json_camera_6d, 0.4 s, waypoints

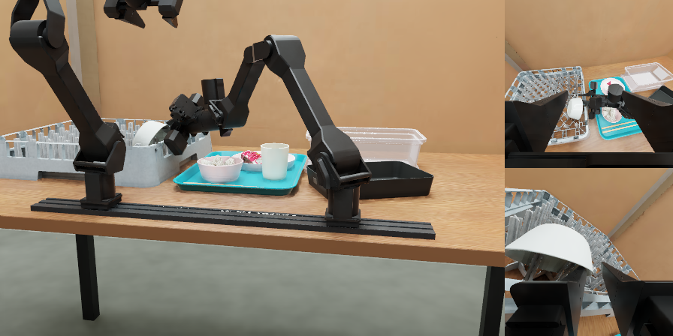R -232 -114 1338, -82 6 57, 34 -75 57, 22. L -223 -341 1144, 30 37 88, 93 9 -35, 85. Camera 319, 0 -97 -23
{"right": {"position": [-0.232, -0.114, 1.338], "rotation": [-0.457, -0.662, -0.595, 0.342, -0.748, 0.569], "gripper": 0.022}, "left": {"position": [-0.223, -0.341, 1.144], "rotation": [0.214, -0.924, 0.317, 0.931, 0.094, -0.352], "gripper": 0.085}}

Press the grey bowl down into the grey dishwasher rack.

{"right": {"position": [-0.212, -0.116, 1.324], "rotation": [-0.455, -0.660, -0.597, 0.345, -0.749, 0.566], "gripper": 0.023}, "left": {"position": [-0.224, -0.342, 1.144], "rotation": [0.213, -0.924, 0.316, 0.932, 0.095, -0.351], "gripper": 0.086}}
